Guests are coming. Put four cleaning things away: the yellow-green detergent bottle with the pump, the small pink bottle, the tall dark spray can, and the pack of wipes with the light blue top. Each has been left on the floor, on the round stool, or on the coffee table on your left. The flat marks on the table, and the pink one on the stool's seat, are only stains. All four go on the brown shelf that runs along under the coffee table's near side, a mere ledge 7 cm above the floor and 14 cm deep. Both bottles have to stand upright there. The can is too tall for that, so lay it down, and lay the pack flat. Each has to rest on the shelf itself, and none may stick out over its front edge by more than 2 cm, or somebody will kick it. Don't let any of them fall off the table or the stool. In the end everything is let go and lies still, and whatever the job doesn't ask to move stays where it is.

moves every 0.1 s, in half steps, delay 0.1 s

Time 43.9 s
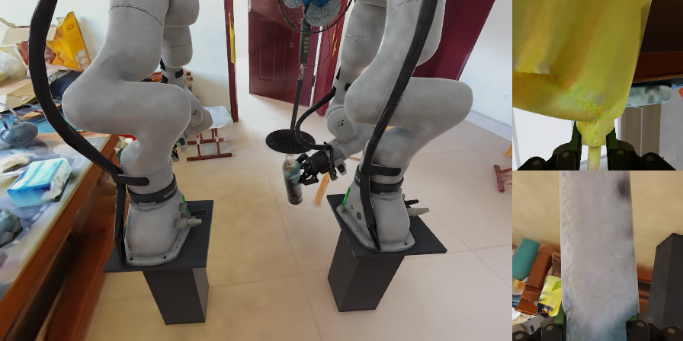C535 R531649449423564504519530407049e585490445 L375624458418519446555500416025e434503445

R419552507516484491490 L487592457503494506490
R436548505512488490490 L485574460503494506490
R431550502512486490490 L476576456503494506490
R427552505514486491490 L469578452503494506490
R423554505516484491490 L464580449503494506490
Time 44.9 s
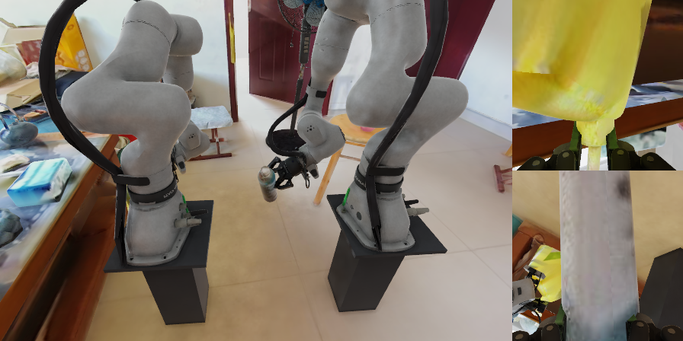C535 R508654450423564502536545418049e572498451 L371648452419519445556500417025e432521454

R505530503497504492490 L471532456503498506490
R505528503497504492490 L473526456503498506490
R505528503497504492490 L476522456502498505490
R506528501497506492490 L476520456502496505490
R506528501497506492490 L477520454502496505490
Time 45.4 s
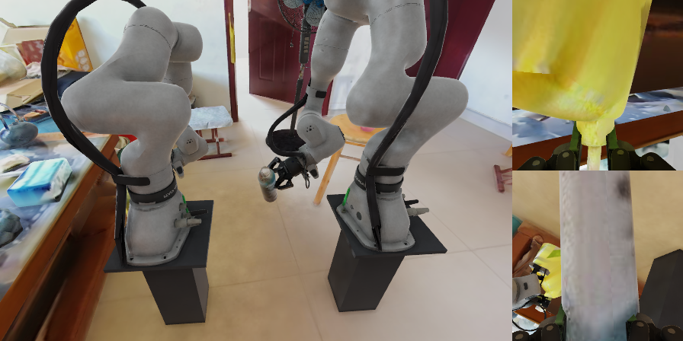C535 R508655450423564502536545418049e572498451 L369653451418519445556501417025e431525456

R506528501497504492490 L475520453503496506490
R506528501497504492490 L479516455503498506490
R506528501497504492490 L480512456501498507490
R506528501497504492490 L484508458501498507490
R506528501497504492490 L486504459502498505490
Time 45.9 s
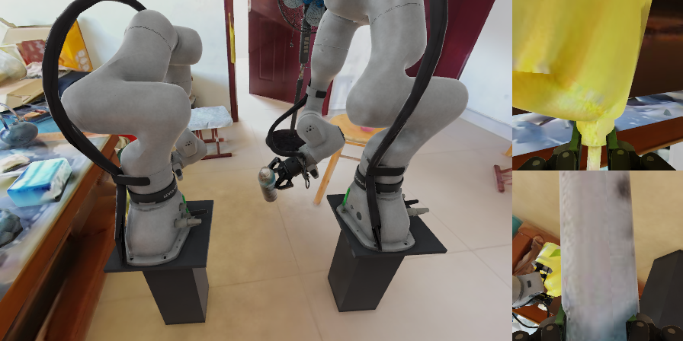C535 R508655450423564502536545418049e572498451 L367656450419519445556501417025e430527456

R506528501497504492490 L485502460502496505490
R503524499497504494490 L485500460502496505490
R500518500 L486500459502496505490
R500512500 L487500457502496505490
R500506500 L485500456501496507490
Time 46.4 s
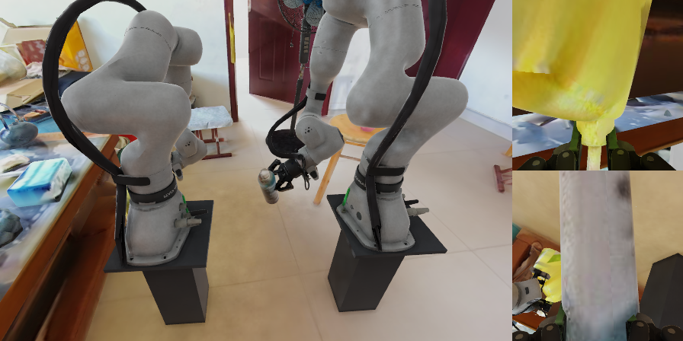C535 R509658450425566502536543417049e571500452 L367656451419519445556501417025e430527457

R502504501 L485500456501496507490
L485500456501496507490
L485500456501496507490
L458504446502498505490
L434508440
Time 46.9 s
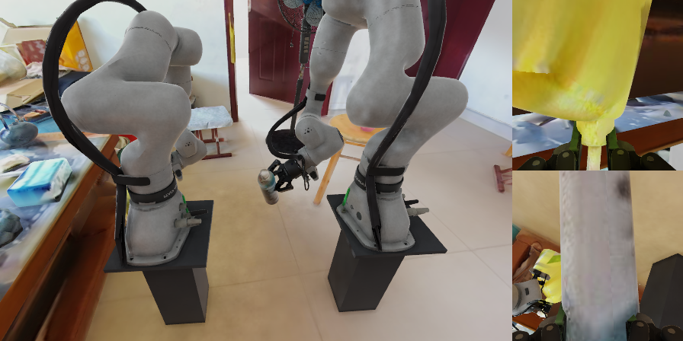C535 R509658450425566502535543417049e571501453 L366656449419518445556502417025e429528457

L413508443
L405506448
L403504456
L405502461
L410502466
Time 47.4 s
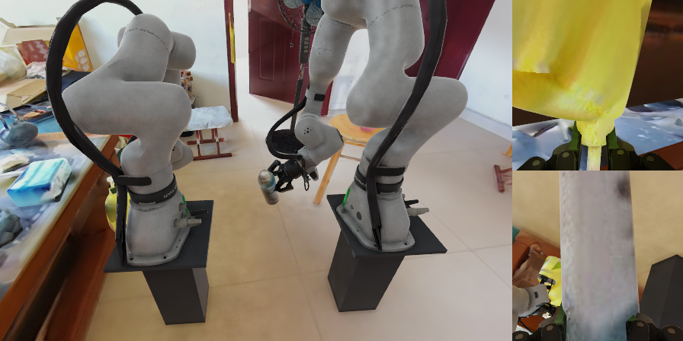C535 R509658450426567502536543417049e570501452 L348657443418517445557503418025e423530457

L410502468
L409504470
L410506473
L434506479
L442512481497502496490
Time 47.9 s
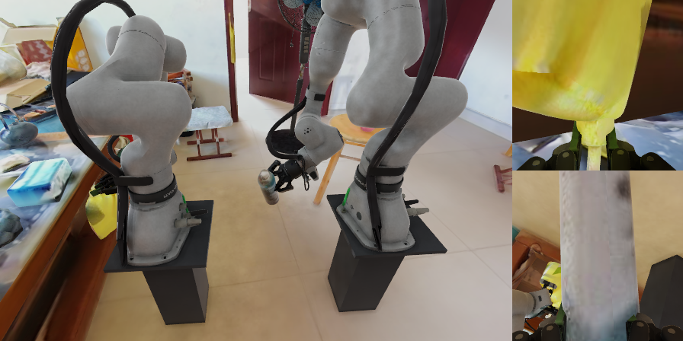C535 R509658450426567502536543417049e570501452 L332657439419517445557505418025e416531456

L450518483497502492490
L457518487497502492490
L460520486498500490490
L463520485498500490490
L466520487498500490490
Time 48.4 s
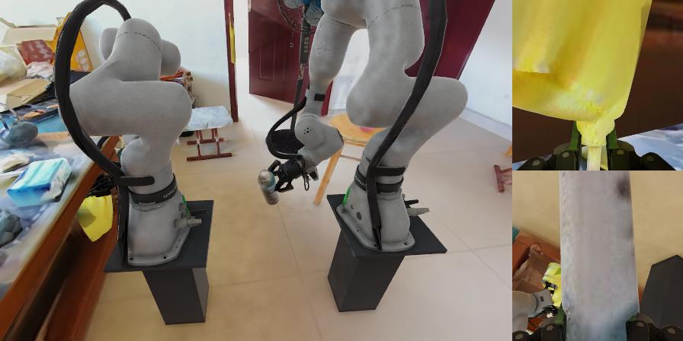C535 R509658450426567502536543417049e570501452 L325659437419520445557503418025e412533455

L471520487498500490490
L477520488499502493490
L481520488498502495490
L483522489498502495490
L486524488498502495490
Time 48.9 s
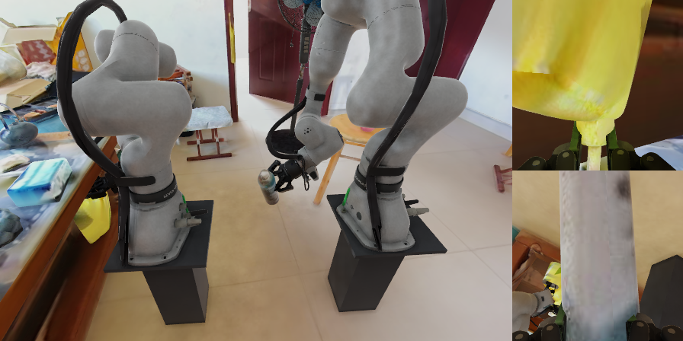C535 R509658450426567502536543417049e570501452 L321661437419522445557502418025e409534455

L488526489498500495490
L490526488498500495490
L492526489499500493490
L494526490499500493490
L496524491499500493490
